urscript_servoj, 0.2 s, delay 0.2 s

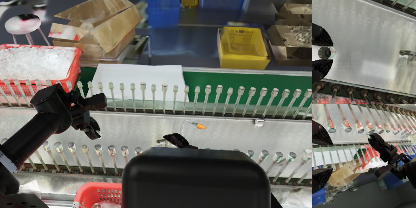R joints -5 -41 54 -145 51 42 28, 382 23 389, 72 60 -36, 52 -11 85, 44. L joints -49 46 -54 -74 -4 28 -67, 540 312 206, 13 -28 -95, -97 -24 -6, 26. Camera -48 37 1063, 67 3 -75, 5 -100 0
servoj([-0.0921, -0.7081, 0.9394, -2.5365, 0.8877, 0.7315, 0.4843]) # right
rq_move(149) # right
servoj([-0.8606, 0.8095, -0.9386, -1.2859, -0.0765, 0.4842, -1.1665]) # left
rq_move(193) # left

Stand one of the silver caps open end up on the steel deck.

rq_move(148) # right
servoj([-0.9317, 0.6931, -1.1019, -1.0902, -0.2418, 0.4282, -1.2198]) # left
rq_move(218) # left
